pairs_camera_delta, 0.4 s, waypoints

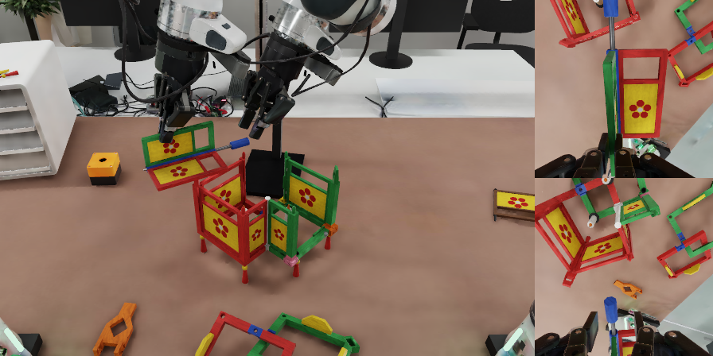R -31 -94 861, -43 84 33, 47 52 -71, 38. L -173 -76 786, -27 81 52, 47 58 -66, 7. Camera 817, 1 -81 -59

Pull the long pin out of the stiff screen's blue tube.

R: position x=-17 y=+16 z=+11 rotation rx=-0.1 ry=-0.4 rz=+1.2 grip=-1 | L: position x=+0 y=+0 z=+0 rotation rx=+0.0 ry=+0.1 rz=+0.1 grip=-6
